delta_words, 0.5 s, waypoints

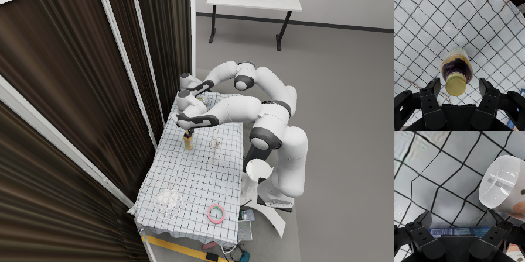R -85 1141 1123, 2 100 0, 94 -2 35, 85. L -64 951 711, 2 100 2, -53 -1 85, 60. Camera 1164, 0 80 59, 100 0 0

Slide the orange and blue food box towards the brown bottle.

R left 1 tipleft 1 L near 7 tipnear 1 tipleft 1 close 53
